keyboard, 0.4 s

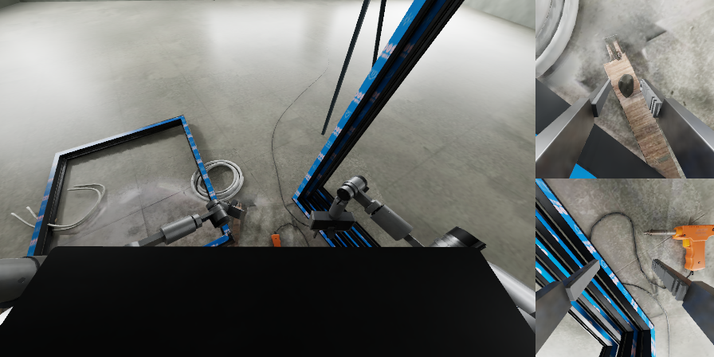R 254 790 223, 0 99 -17, -100 0 3, 67. L -169 898 390, 14 94 32, 91 0 -40, 38. Base. Camera 946, 0 82 57, 100 0 0

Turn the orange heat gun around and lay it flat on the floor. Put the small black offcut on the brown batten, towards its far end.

L> d2 r8 s1 z2
